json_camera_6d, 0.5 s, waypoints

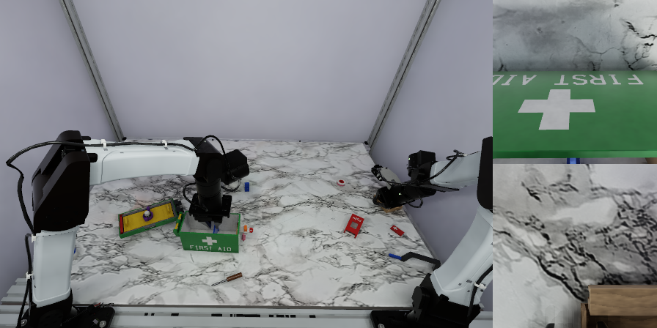R 456 126 827, -17 35 92, 95 -17 25, 23. L -91 169 667, -1 76 65, 100 5 -3, 17. Camera 643, 1 -76 -65
{"right": {"position": [0.456, 0.126, 0.827], "rotation": [-0.247, -0.919, 0.307, 0.953, -0.173, 0.248], "gripper": 0.023}, "left": {"position": [-0.091, 0.169, 0.667], "rotation": [0.055, -0.649, 0.759, 0.998, 0.045, -0.034], "gripper": 0.017}}

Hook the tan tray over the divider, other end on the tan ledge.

{"right": {"position": [0.458, 0.124, 0.828], "rotation": [-0.245, -0.919, 0.310, 0.956, -0.175, 0.236], "gripper": 0.022}, "left": {"position": [-0.091, 0.169, 0.667], "rotation": [0.055, -0.649, 0.759, 0.998, 0.045, -0.034], "gripper": 0.017}}
